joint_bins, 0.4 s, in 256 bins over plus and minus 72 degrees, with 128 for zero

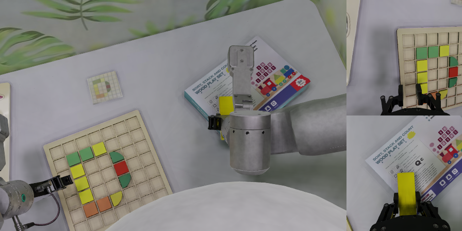R joints 72 47 -109 -120 127 -15 -74, 372 -167 81, 46 -13 -88, -25 -97 1, 30. L joints -2 46 23 -116 -120 48 68, 332 204 60, 23 -23 -94, 11 -96 26, 23. Camera 108 23 904, 34 -10 -94, -27 -96 0

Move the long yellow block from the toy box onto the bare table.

130 122 120 121 121 132 131 61 128 128 128 128 128 128 128 83
